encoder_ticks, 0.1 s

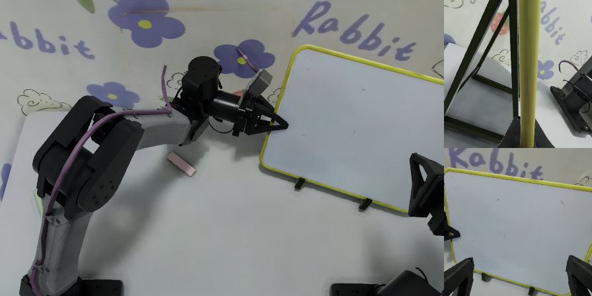R joints 35 35 65 -65 30 23, 184 -283 333, 86 -1 -51, -3 -100 -4, 73. L joints -34 135 79 50 74 -26, 336 -111 140, -31 -95 -3, -81 24 54, 4. Camera 53 -2 715, 37 2 -93, 1 -100 -2
2447,2448,2782,1304,2389,2306,73,1661,3582,2944,2613,2887,1748,4

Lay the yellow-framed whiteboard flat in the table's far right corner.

2447,2448,2782,1304,2389,2306,72,1664,3539,2952,2628,2894,1749,0
